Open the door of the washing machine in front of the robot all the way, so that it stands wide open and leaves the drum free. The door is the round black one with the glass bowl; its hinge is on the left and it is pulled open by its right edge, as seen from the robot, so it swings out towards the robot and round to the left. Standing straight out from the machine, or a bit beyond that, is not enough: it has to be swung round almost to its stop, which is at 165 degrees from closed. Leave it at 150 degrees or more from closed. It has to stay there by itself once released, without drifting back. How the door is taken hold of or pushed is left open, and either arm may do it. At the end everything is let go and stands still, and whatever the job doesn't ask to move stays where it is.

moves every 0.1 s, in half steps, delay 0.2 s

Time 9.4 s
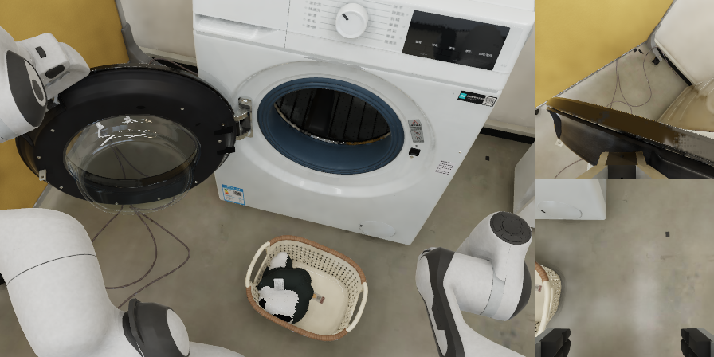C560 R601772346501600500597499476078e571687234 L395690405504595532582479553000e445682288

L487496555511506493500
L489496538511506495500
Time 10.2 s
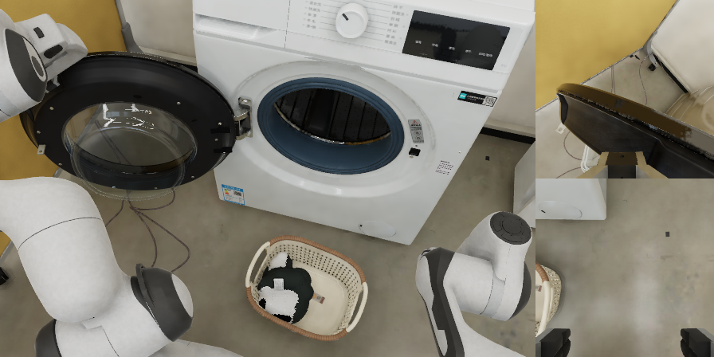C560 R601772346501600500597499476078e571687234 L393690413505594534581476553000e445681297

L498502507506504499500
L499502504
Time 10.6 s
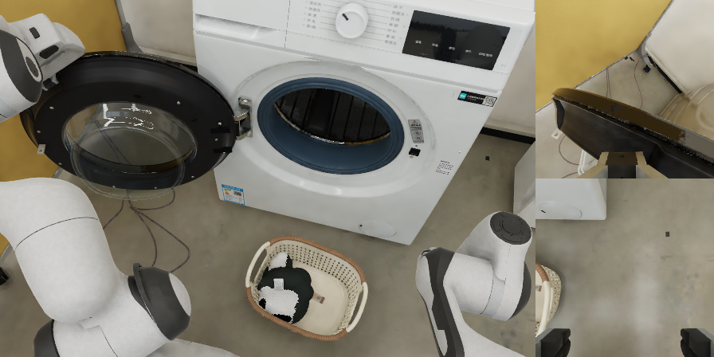C560 R601772346501600500597499476078e571687234 L392689414507593537582474550000e444681297

L502504500
L501504498
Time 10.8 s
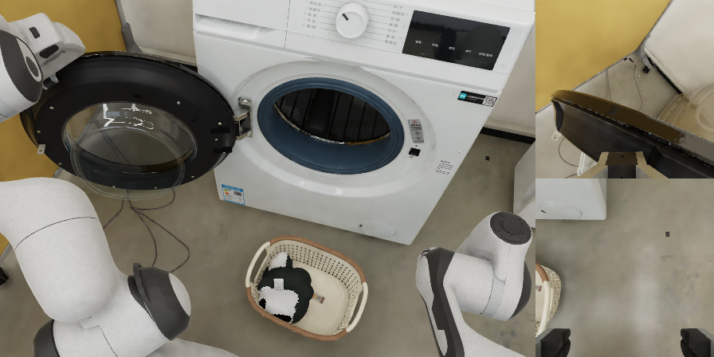C560 R601772346501600500597499476078e571687234 L393689415507593537583474550000e444681297

L501504498
L501504498
hold
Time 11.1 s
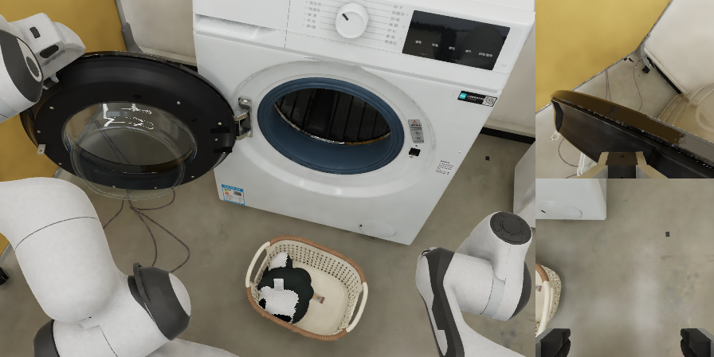C560 R601772346501600500597499476078e571687234 L393690415507593537583474550000e444681297

hold
hold
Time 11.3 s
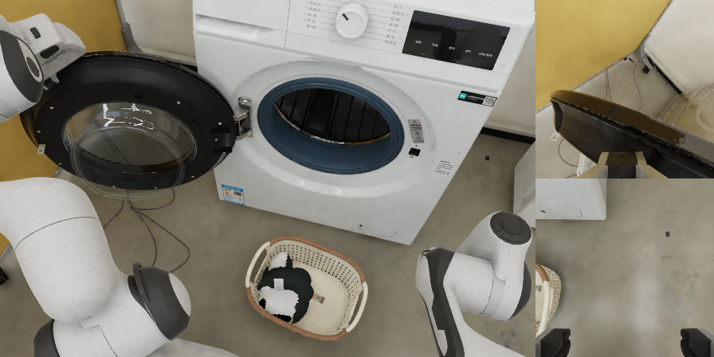C560 R601772346501600500597499476078e571687234 L393690415507593537583474550000e444681297

hold
hold
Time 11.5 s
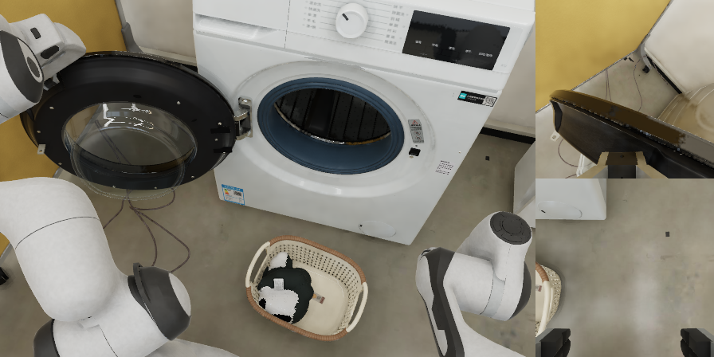C560 R601772346501600500597499476078e571687234 L393690415508593537583473550000e444681297

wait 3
L504492483
L504486466
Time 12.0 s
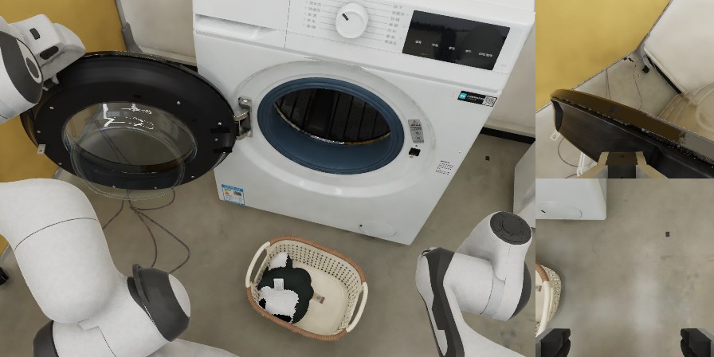C560 R601772346501600500597499476078e571687234 L393690414508593537583473550000e444681296

L507468430500500500540
L509454399498498500540
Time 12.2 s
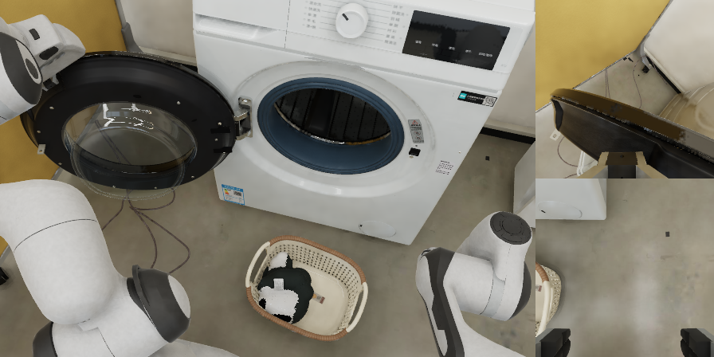C560 R601772346501600500597499476078e571687234 L393689414508592538583472549000e444681295

L511440382496498501540
L513432379494496501540
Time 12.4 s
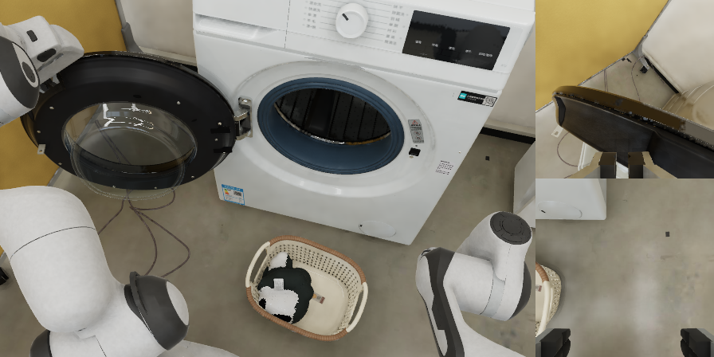C560 R601772346501600500597499476078e571687234 L393686409509592539583472548030e444681291

L510440401494496501533
L507452424494494501520
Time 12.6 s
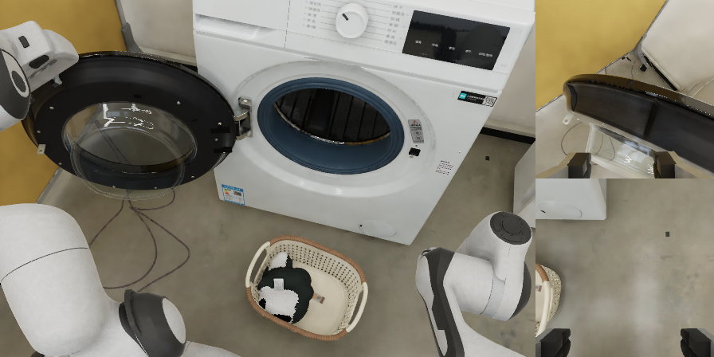C560 R601772346501600500597499476078e571687234 L394681401509591540583471547058e443682285

L503470456492494502500
L500486477490492502500
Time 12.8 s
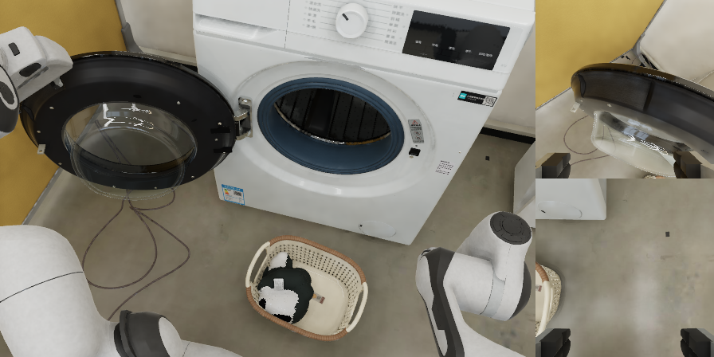C560 R601772346501600500597499476078e571687234 L395677394510591541584470546076e443683281

L499494490488492503500
L497496495488492503500
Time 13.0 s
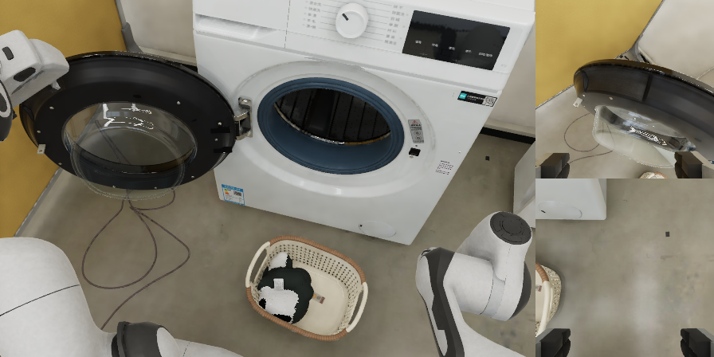C560 R601772346501600500597499476078e571687234 L395675392511590541584469546076e443683279

L497496495489492505500
L495496495489492505500
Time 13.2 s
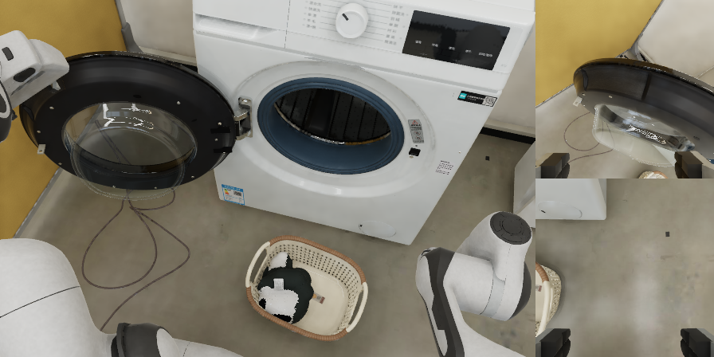C560 R601772346501600500597499476078e571687234 L396675392511591541584469546076e443683279

L495494497491492504500
L496494499495494503500
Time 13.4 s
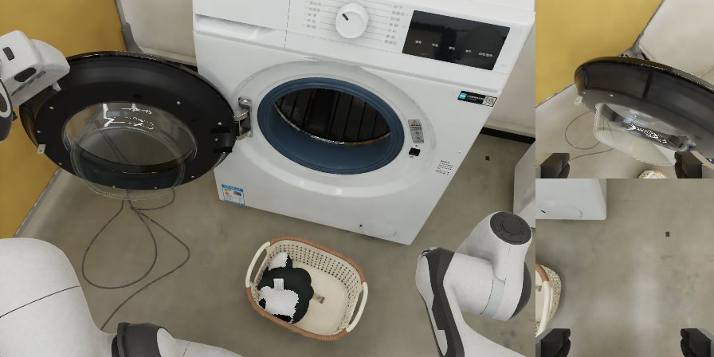C560 R601772346501600500597499476078e571687234 L396676391510592539583471547076e443683279

L496496499
L496498499
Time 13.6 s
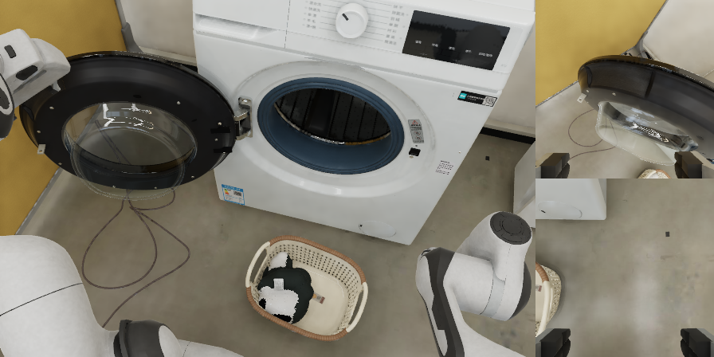C560 R601772346501600500597499476078e571687234 L395675391508592537582473550076e443683280

hold
hold
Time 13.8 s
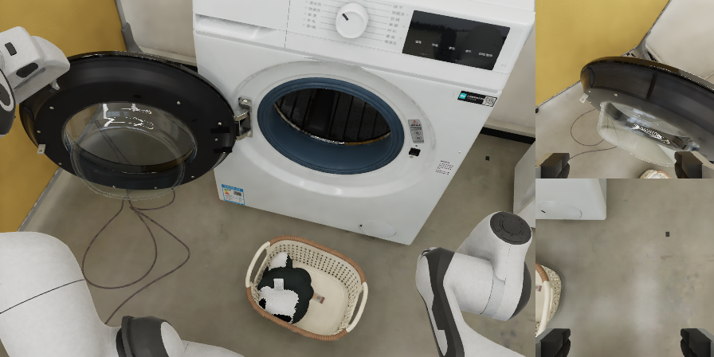C560 R601772346501600500597499476078e571687234 L395675391507593537582474550076e444683281

hold
hold
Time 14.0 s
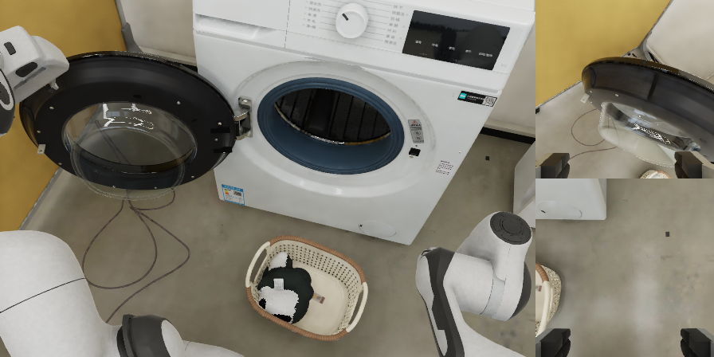C560 R601772346501600500597499476078e571687234 L395675391507593537582474551076e444683281

hold
hold
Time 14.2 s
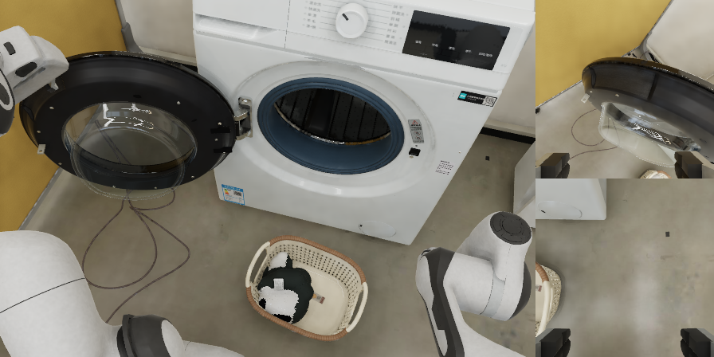C560 R601772346501600500597499476078e571687234 L395675391507593537582474551076e444683281

hold
hold
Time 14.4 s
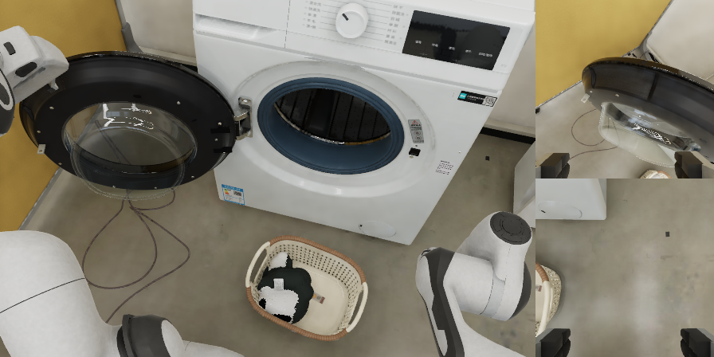C560 R601772346501600500597499476078e571687234 L395675391507593537582474551076e444683281

hold
hold
